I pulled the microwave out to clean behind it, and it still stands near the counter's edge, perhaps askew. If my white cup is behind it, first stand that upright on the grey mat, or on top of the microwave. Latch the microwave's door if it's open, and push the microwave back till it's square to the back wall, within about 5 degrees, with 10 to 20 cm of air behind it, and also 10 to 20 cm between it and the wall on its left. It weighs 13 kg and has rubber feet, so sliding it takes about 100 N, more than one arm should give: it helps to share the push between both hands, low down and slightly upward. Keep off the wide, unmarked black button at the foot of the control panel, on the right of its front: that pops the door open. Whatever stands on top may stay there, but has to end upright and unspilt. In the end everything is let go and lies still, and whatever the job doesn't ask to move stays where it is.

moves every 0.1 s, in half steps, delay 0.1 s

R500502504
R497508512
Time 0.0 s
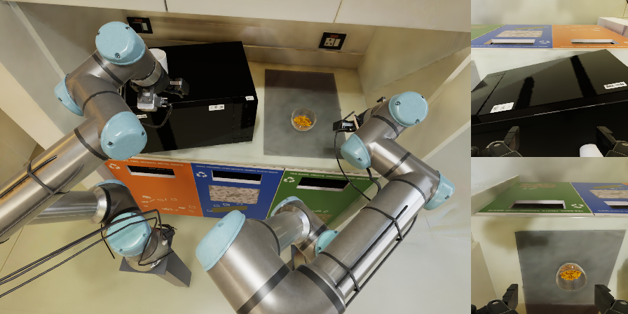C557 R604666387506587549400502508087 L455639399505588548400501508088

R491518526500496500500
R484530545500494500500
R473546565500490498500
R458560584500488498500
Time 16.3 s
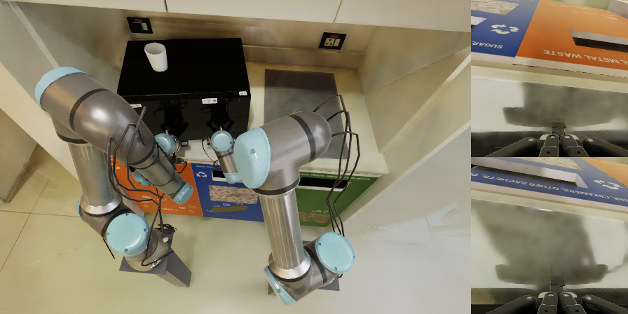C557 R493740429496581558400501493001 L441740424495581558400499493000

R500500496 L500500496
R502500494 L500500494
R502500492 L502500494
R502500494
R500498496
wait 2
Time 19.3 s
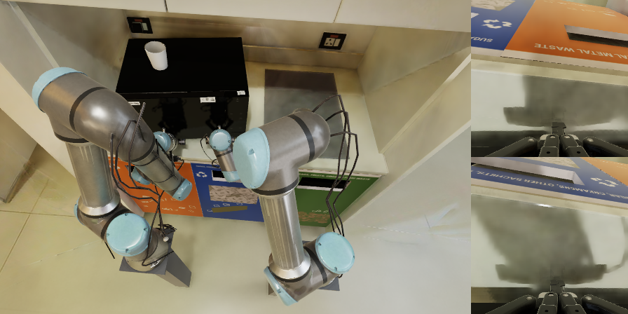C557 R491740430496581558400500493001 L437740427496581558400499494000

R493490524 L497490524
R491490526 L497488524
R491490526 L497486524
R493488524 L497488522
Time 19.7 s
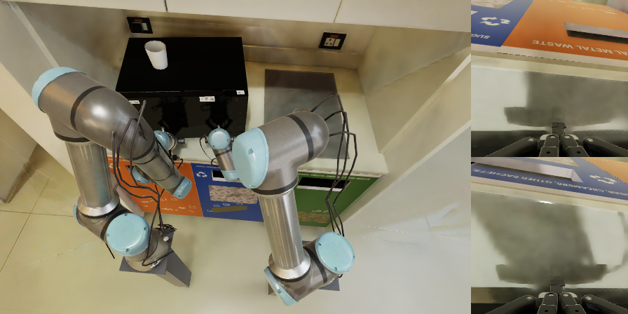C557 R490740431496581558400500494001 L437740428496581559400499495000

R493488520504504500500 L497490522504502498500
R493486520506504500500 L495488524
R491484520506504500500 L495488526
R491484524506504500500 L495484524
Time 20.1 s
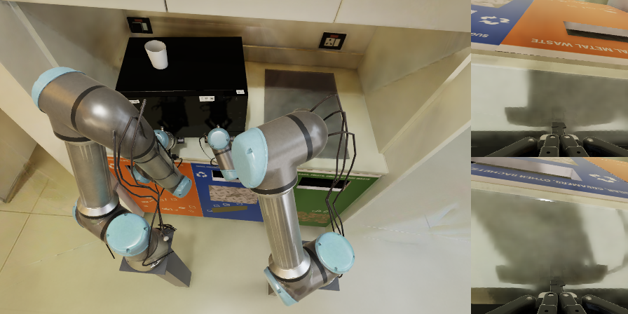C557 R490740431497581558400500495001 L436740429497581558400499495000

R491486524 L497484524
R493488524 L497486522504502500500
R495488522 L499488520
R495488520 L499490520
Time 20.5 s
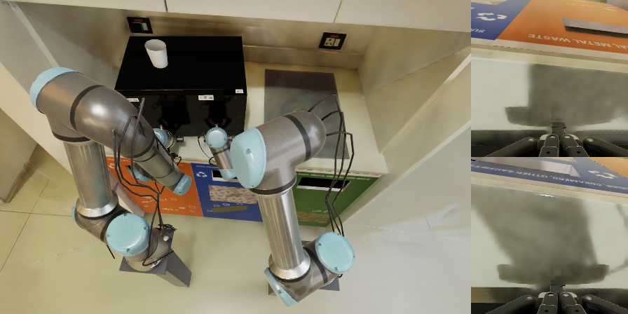C557 R489740433498581559400501495001 L436740430497581559400499496000

R495488518 L499492520
R495488518504502502500 L499492520
R495488516 L499494520
R495488516 L497492520
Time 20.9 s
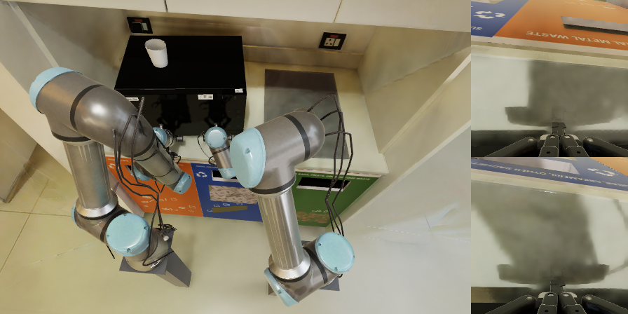C557 R489740433498581559400501496001 L435740431497581559400499497000

R495488516 L499492518
R495490518504504502500 L497490518504502498500
R493490520 L497488520
R493492522 L495490522
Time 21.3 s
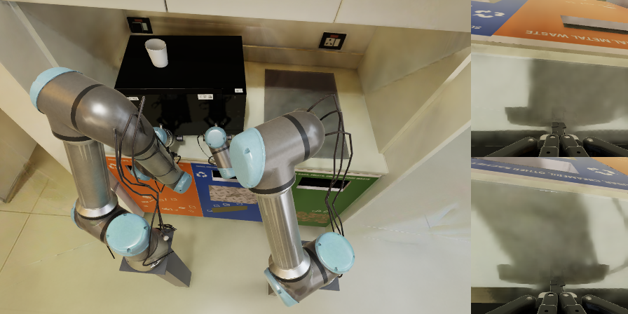C557 R488740434498581559400501496001 L435740431498581559400499497000

R495490520 L495490524
R495488520 L495488522
R497486518 L497488520
R497486516 L497488520
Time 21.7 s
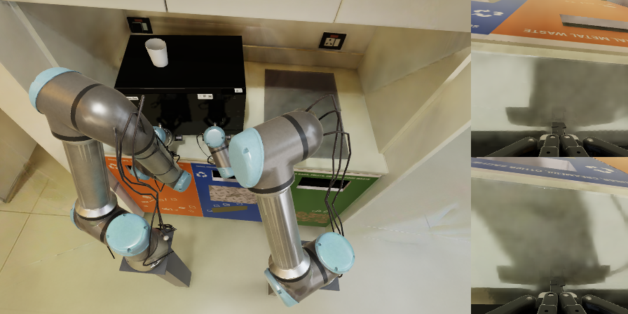C557 R488741434499581559400501497001 L434740432498581558400500498000

R497486516 L497488520
R497486518 L499486518
R497488518 L501486516506500500500
R500500500500500500500 L500500500500500500500
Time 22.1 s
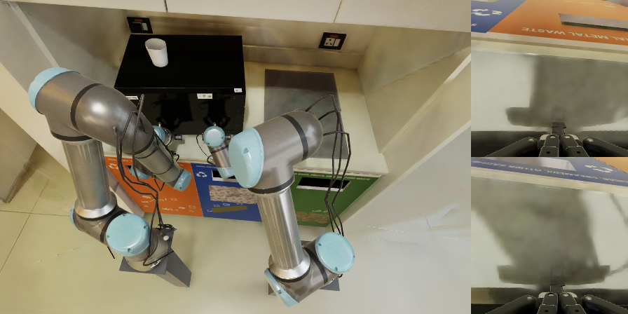C557 R488740434499581559400500497001 L434740433498581558400500498000

hold
hold
R500500496 L500500496
R502500494 L500500494
R500500494 L500500496
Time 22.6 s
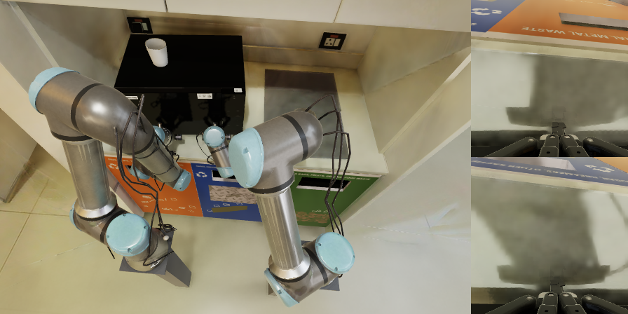C557 R488740434499581559400500497001 L434740433498581559400500498000

R500500496 L500500496
hold
hold
hold
